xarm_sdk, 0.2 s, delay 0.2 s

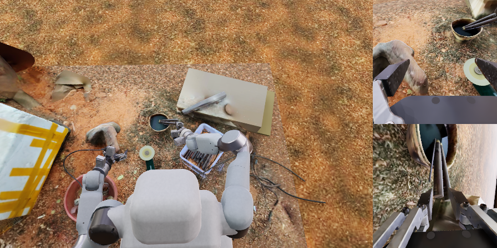R 612 -4 105, 69 35 -64, 62 17 76, 27. L 420 330 229, 77 -22 -60, -28 -96 -1, 101. Camera -12 -34 1569, 39 -2 -92, -3 -100 1
right.set_servo_cartesian([612.4, -4.4, 105.3, 129.8, -5.9, 112.4])
right.set_gripper_position(230)
left.set_servo_cartesian([419.7, 330.2, 229.4, -179.5, -53.2, -16.8])
left.set_gripper_position(850)

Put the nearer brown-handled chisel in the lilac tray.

right.set_servo_cartesian([618.5, -2.3, 95.7, 129.9, -6.4, 111.8])
right.set_gripper_position(235)
